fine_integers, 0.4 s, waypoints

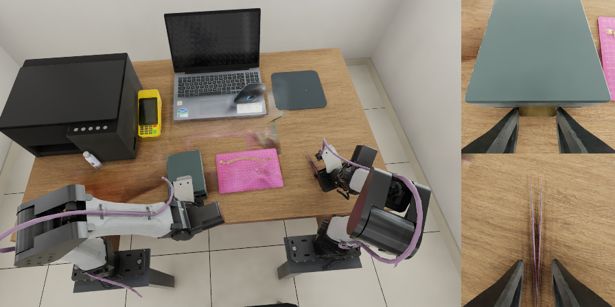R 236 -363 18, 52 19 -83, 32 -95 -1, 27. L 168 81 54, 66 6 -75, 11 -99 2, 35. Camera -112 -42 858, 47 -2 -88, -8 -100 -2
23603,-36327,1804,-28725,-4588,-8689,2666,16818,8115,5374,-29153,-1659,-10952,3503

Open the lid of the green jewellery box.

23600,-36325,1799,-28722,-4579,-8664,2588,19513,8319,13089,-31051,-1131,-3463,3112
